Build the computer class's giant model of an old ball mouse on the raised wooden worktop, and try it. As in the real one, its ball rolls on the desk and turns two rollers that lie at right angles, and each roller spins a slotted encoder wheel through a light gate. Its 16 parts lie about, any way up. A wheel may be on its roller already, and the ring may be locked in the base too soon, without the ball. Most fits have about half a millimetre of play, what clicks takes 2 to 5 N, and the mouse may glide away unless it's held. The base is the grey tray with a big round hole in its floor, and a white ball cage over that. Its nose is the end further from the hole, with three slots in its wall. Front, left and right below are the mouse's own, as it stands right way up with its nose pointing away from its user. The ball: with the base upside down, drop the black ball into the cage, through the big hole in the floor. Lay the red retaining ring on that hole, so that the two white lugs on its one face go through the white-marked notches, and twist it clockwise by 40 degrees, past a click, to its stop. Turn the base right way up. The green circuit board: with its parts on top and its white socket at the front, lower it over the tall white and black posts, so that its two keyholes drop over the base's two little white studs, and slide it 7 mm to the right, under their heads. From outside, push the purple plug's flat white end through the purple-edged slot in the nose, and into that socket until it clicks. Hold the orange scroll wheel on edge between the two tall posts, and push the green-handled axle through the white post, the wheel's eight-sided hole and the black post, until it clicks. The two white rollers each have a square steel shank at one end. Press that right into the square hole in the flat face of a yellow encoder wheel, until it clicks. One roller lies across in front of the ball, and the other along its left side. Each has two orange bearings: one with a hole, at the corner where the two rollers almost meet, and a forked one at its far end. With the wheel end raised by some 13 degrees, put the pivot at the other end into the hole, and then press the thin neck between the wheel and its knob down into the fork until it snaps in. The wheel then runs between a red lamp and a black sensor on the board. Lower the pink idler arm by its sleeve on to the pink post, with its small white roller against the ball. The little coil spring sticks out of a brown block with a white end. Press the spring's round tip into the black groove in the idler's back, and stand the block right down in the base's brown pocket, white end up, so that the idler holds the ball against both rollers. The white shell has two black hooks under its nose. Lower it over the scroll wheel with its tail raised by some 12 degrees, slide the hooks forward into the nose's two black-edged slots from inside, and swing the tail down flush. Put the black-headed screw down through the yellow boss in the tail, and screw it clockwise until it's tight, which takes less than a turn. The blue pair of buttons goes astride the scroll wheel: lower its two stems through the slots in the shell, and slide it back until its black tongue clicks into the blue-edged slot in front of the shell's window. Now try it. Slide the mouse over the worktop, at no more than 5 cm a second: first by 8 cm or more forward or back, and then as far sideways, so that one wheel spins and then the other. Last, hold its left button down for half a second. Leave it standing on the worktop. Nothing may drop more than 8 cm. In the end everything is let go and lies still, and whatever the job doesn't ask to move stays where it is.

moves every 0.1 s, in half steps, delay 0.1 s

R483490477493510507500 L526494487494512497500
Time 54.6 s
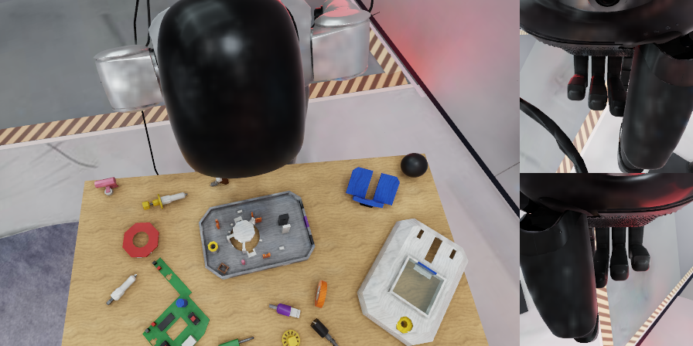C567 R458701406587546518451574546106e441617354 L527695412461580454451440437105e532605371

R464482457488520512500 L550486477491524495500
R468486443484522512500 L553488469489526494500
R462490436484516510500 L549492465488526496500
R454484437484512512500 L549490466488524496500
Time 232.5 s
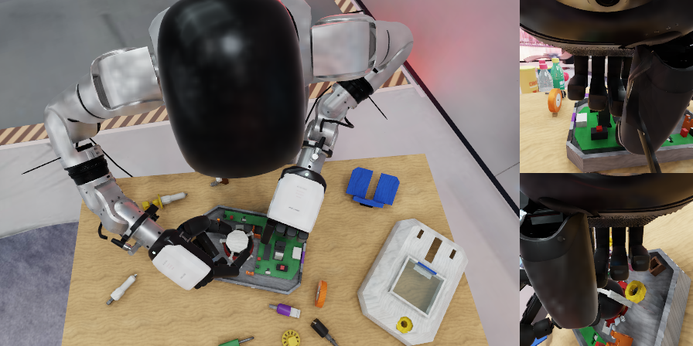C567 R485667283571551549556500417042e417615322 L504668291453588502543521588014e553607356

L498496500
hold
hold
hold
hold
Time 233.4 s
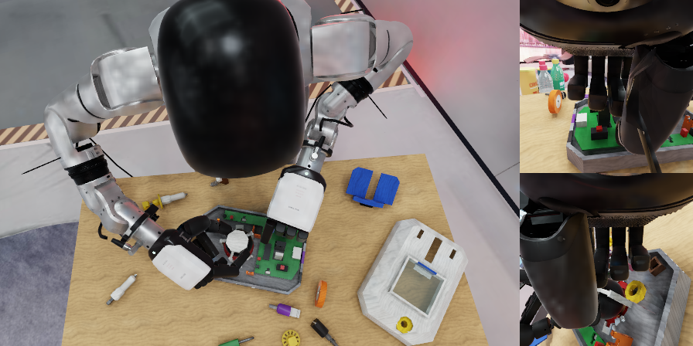C567 R485667283571551549556500417042e417615322 L504668291454589502544521587014e553607356

L501512508
L501512506
L503512506
L503512505
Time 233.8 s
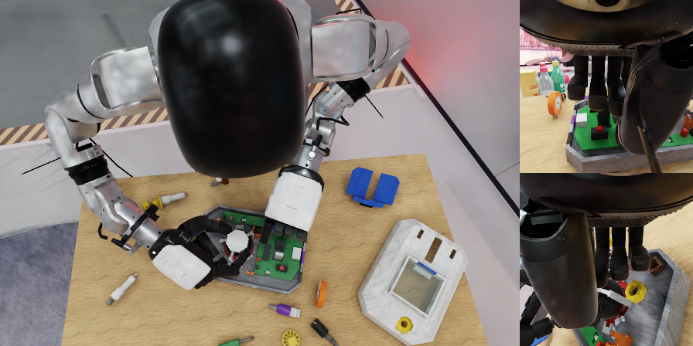C567 R485667283571551549557500418042e417615322 L504668291455589500544522587014e552608357

L505512505
L507514509506500499491
L507514509506500499491
L507514511506500499491
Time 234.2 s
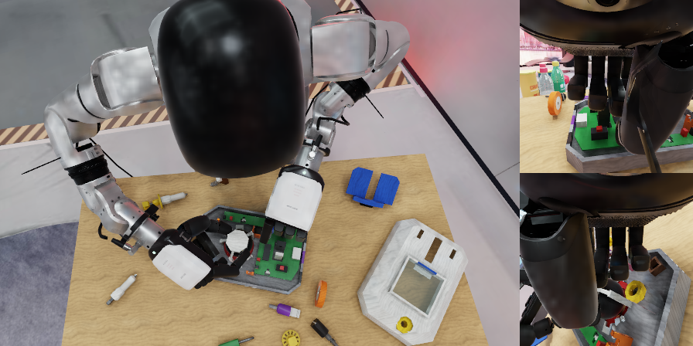C567 R485667283571551549557500418042e417615322 L504668291455589500544522587014e552608357

L507512511506500497491
L505512511506500497491
L503512508
L503512508
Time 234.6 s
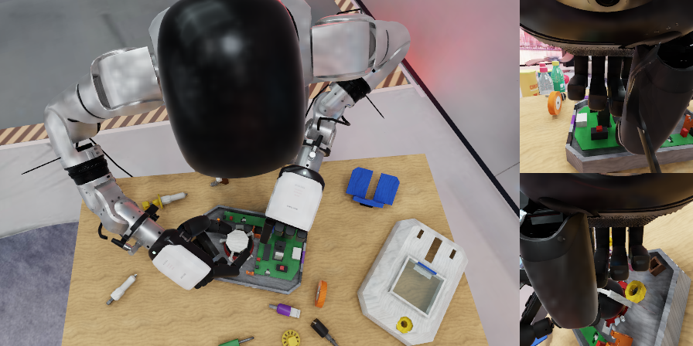C567 R485667283571551549557500418042e417615322 L504668291455589500544522587014e552608357

L503512506
L503512506
L505514507
L505518507504500499491
L503520505
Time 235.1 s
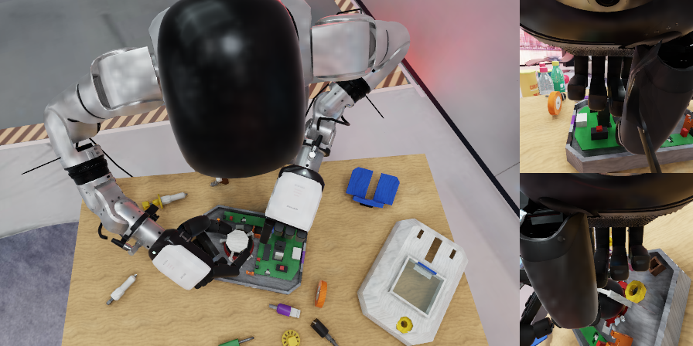C567 R485667283571551549557500418042e417615322 L504668291455589500544522587014e552608357

L503520506
L503520506
L503520510506500497491
L503520510506500497491
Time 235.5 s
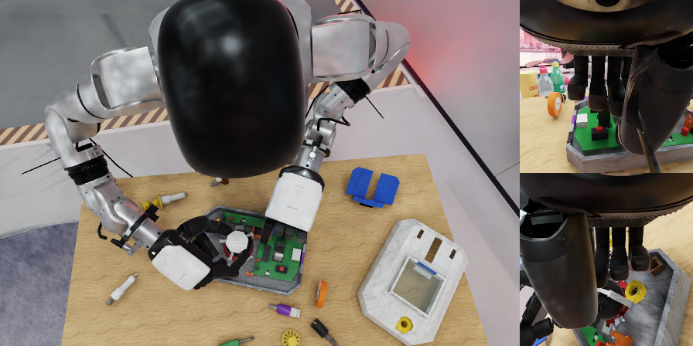C567 R485667283571551548556500417042e417615322 L504668290455589499544523587014e552608357

L505518511506500497491
L503516510506502499491
L505516511506502499491
L502516512506502499491
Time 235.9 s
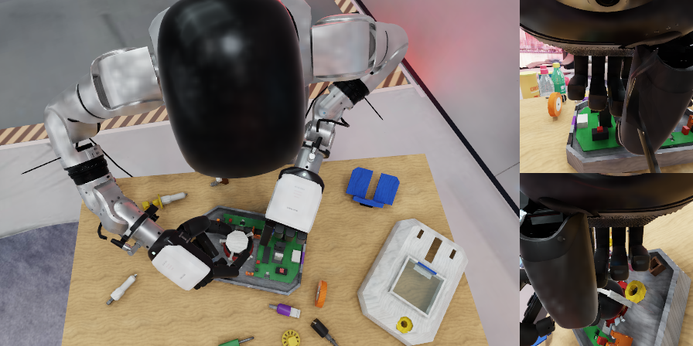C567 R485667283571551548556500417042e417615322 L504669290455589498543524587014e552609356

L502516514508502497491
L502516512508502497491
L502516512508502497491
L502516512506502497491
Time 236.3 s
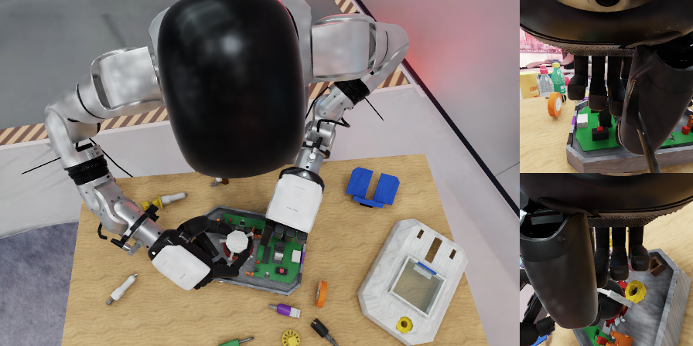C567 R485667283571551548556500417042e417615322 L504669290454589498543524587014e552609356

L502516514506502497491
L501512510506502497491
L499508504506502497491
L500504502505502495491
L500502502505502495491
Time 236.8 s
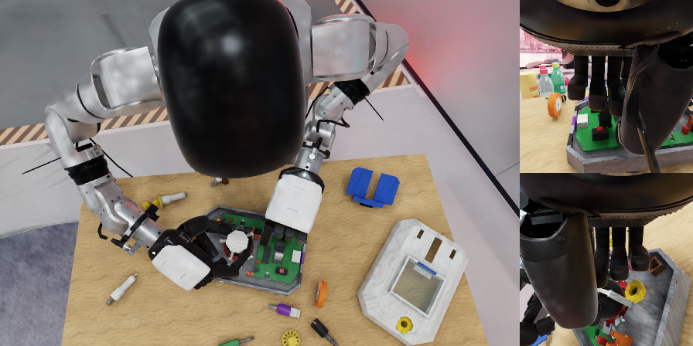C567 R485667283571551548556500417042e417615322 L504669290455589499544523587014e552609356

L499502504
L501500506
L503500510
L502498512
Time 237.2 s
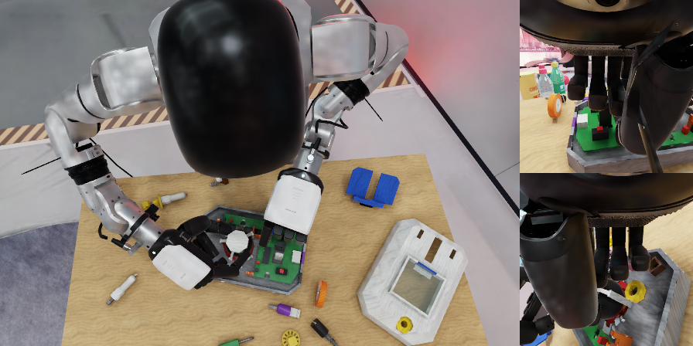C567 R485667283571551549556500417042e417615322 L504668290457590500545521587014e552609356

L503498508
L501498504
hold
hold
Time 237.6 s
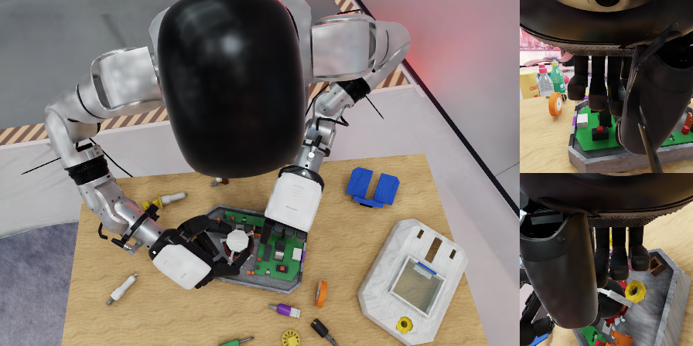C567 R485667284571551549557500418042e417615322 L504668291457590501545520587014e552608357

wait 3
L499500504500498498491
L501500506501498496491
L501500504
hold
hold
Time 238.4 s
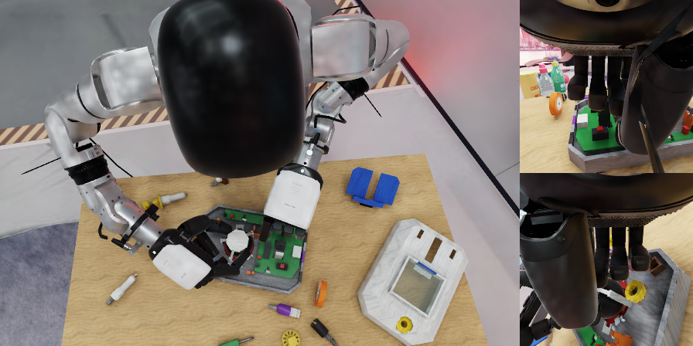C567 R485667284571551549557500418042e417615322 L504668292459591501545520587014e552608357

hold
hold
hold
hold
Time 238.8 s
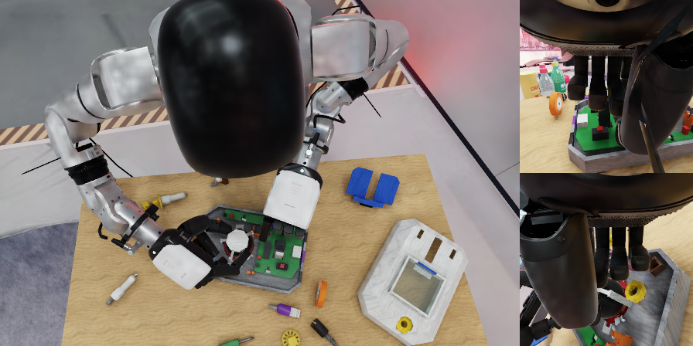C567 R485667284571551549557500418042e417615322 L504668292459591501545519587014e552608357

L502502498500498500491
hold
hold
L502504500
L502506500
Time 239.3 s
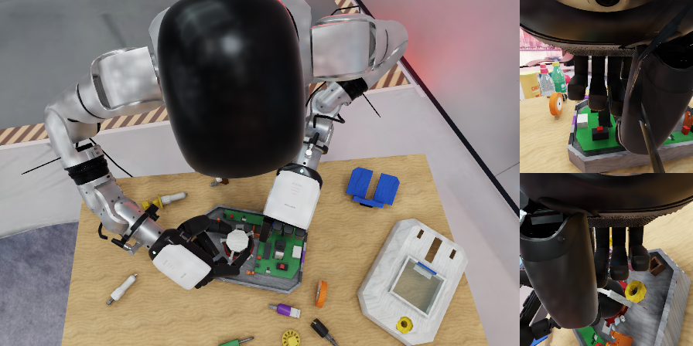C567 R485667284571551549557500418042e417615322 L504668292459591501545519587014e552608358

L502504500
L502502500502498500491
L502502500
L502502502
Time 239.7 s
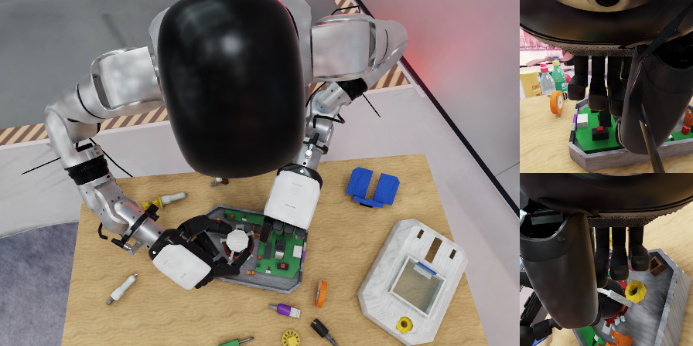C567 R485667284571551549557500418042e417615322 L505669292459591501544519588014e552608358

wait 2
L500502502
L500502502
L498502502502502500491
L500504502
L500504502502500498491
L502502502
L501504504
hold
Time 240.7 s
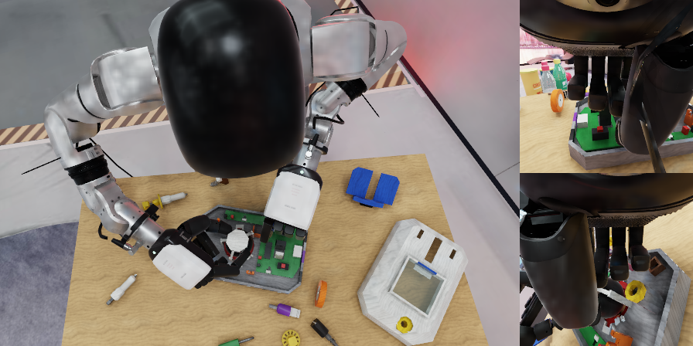C567 R485667284571551549557500418042e417615322 L505669292459591502544518588014e551608358

hold
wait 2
L500502500
L500504500500500502491
L500506500
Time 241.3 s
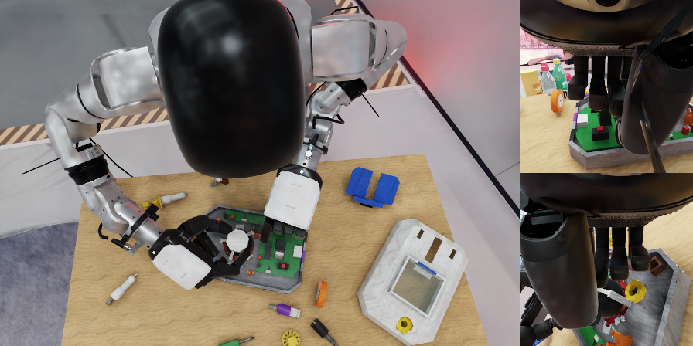C567 R485667284571551549557500418042e417615322 L505669292459591501544518588014e551608358

L500508500
L500508500
L500506500
L500506502
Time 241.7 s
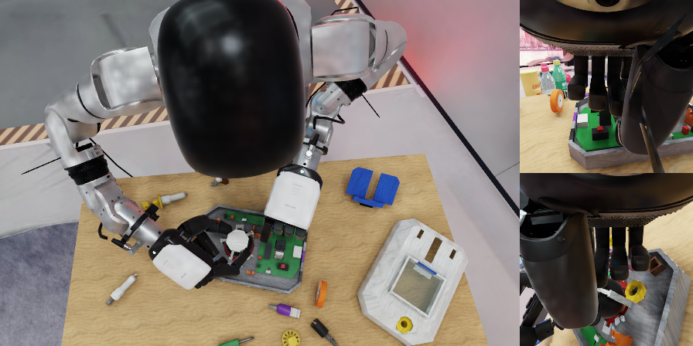C567 R485667284571551549557500418042e417615322 L505670292458591500544520588014e551608357

L500504502
L500504502
L500504502
L500504502
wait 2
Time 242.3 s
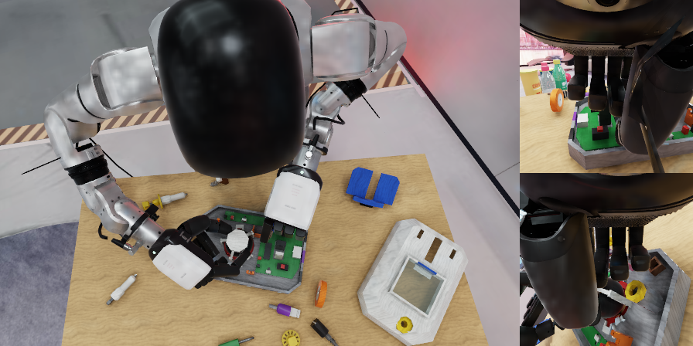C567 R485667284571551549557500418042e417615322 L504670292458591501544519588014e551609357

hold
L500504502504500499491
L500504500508500499491
L500504502508500499491
L501506504
L502504500
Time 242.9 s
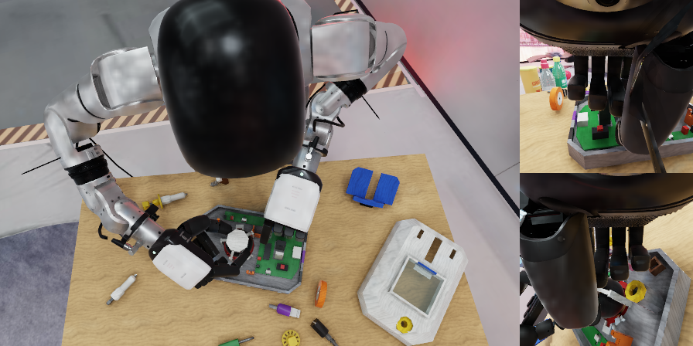C567 R485667284571551549557500418042e417615322 L504670292458591503544517588014e551609357

L501502496500500498491
L501502494
L501500490498500498491
L502498488
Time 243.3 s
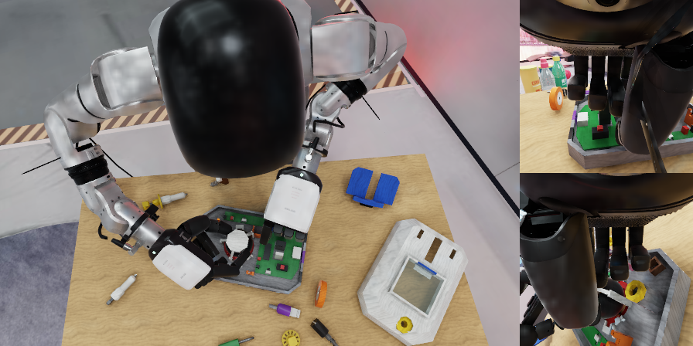C567 R485667283571551549557500418042e417615322 L504670292458591504544516588014e551609357

L502498486496500499491
L502498488
L501498490
L501498490
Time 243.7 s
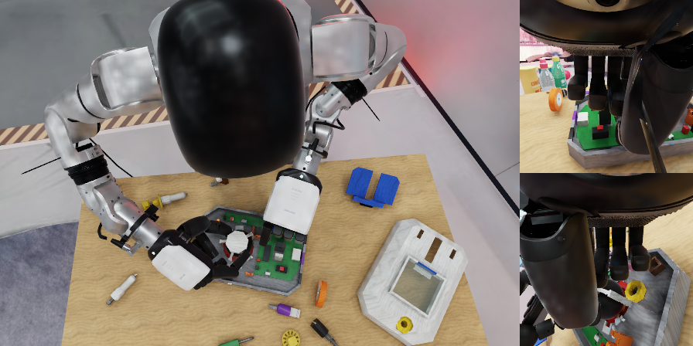C567 R485667283571551548556500417042e417615322 L504670291459591504544516588014e551609356

L501498490
L503500494498500498491
L502502498500500498491
hold
L503502496
hold
L503502496
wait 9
L504502499
L506502501
L506502499
L505500497
L503498494
L501498492
L503498492498496500491
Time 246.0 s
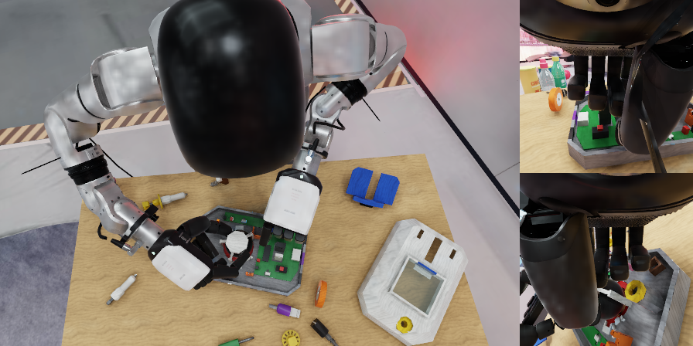C567 R485667283571551548556500417042e417615322 L504670291459591504544516588014e551609356

L503498492
L505498493
L505498493
L503498494
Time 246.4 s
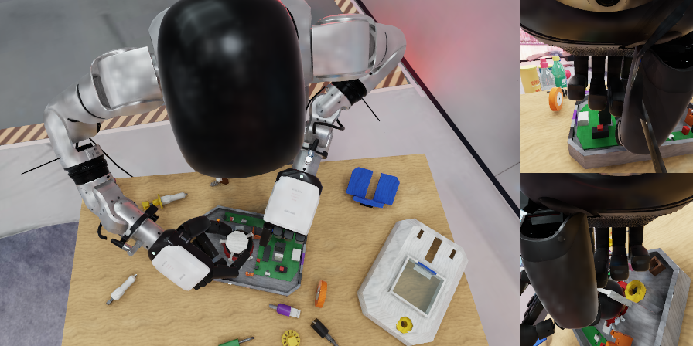C567 R485667283571551548556500417042e417615322 L504670291458591504544516588014e551610356

L501498494498500500491
L499498496498502500491
L497498495
L497498495
L497498495
L499498494
L503498494
L501496490
L500496488496498499491
L500494484
L501494480
L501496482
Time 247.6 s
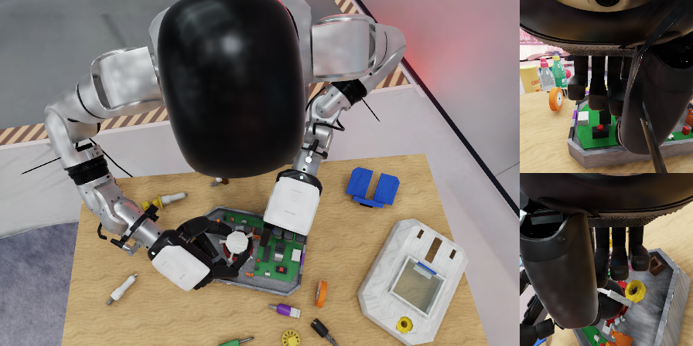C567 R485666283572551548556500417042e417615322 L504670290459591504544516589014e551610356

L502496484
R501498504 L502494488
R501498504 L502494488
R501498504 L501496490
R501500506 L501500494498500500491
R501500506 L501498494
R501498506 L501500494
R501498504 L501498494
R501498504 L501498494
R501500504 L501498492
R501500504 L499498494
R501500504 L501498494
R501500504 L501498494
R501498504 L501498494
R501500504 L501498494
R501498504 L501498494
R501500504 L499498494
L499498494
L500500498
L499500504500498500491
L501500504
L502498502
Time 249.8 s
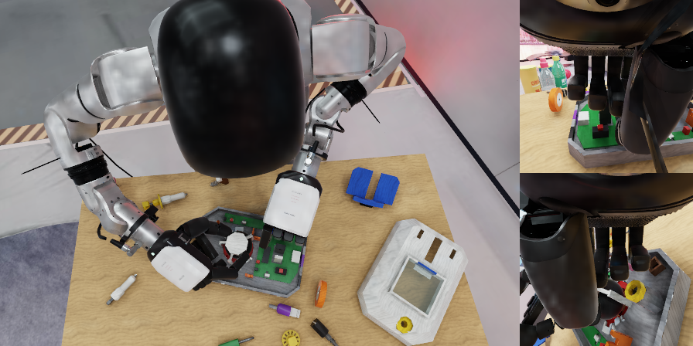C567 R485666282572551548555500417042e417615322 L504670290459591504544516589014e551610356

L502498500
L504498499498496500491
L502498498
hold
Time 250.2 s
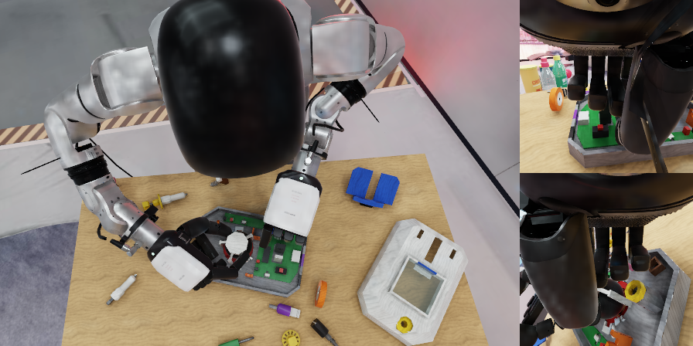C567 R485666282572551548556500417042e417615322 L504670290458591504543516589014e551610356

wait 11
L502498498
R498498500 L505498497500498498491
L505498495
R498498502 L503498494502498498491
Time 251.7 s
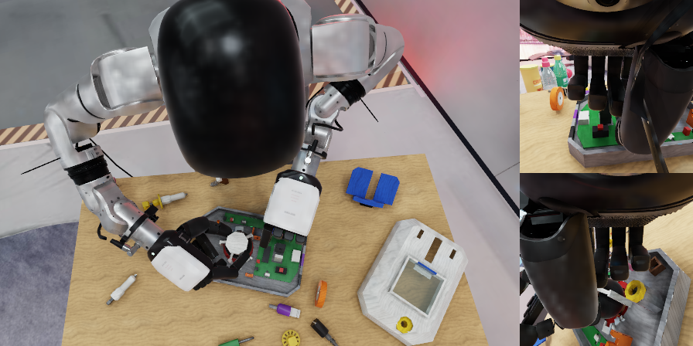C567 R485667283571551548556500417042e417615322 L504670290459591504542515589014e551610356

L503498496
L505500497
L503498496
L503498496
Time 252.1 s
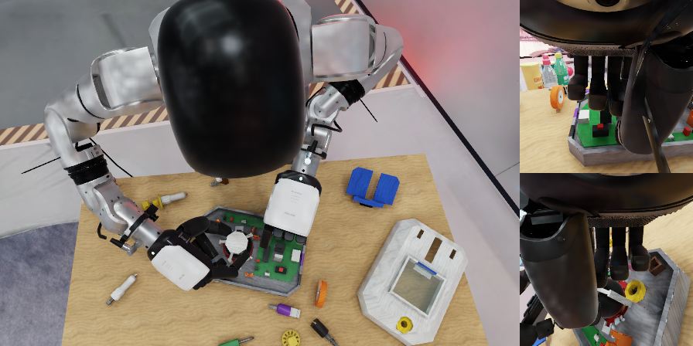C567 R485667283572551548556500417042e417615322 L504670291458591505541514590014e550610356

L505498497
L505498497
L503498496
L505498495
L505498495
L503498496
L505498497
L505498497
L505498497
L502500498
L500500500500500500491
L500500500500500500514
L500500498500500500505
